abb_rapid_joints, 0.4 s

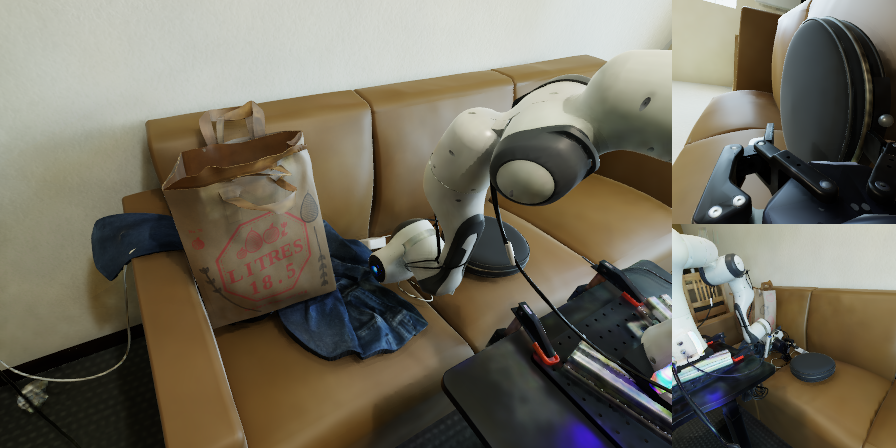R joints 27 90 -12 -79 -61 109 64, 495 -107 70, 6 -97 -23, -17 22 -96, 82. Camera 32 617 802, 64 -39 -67, -47 -88 6
MoveAbsJ [26.7,90.0,-11.6,-79.2,-61.3,109.2,64.2], vmax, fine, tool0;
g_MoveTo 82.2;

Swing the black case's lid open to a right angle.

MoveAbsJ [26.3,86.2,-11.9,-83.7,-62.9,111.8,66.1], vmax, fine, tool0;
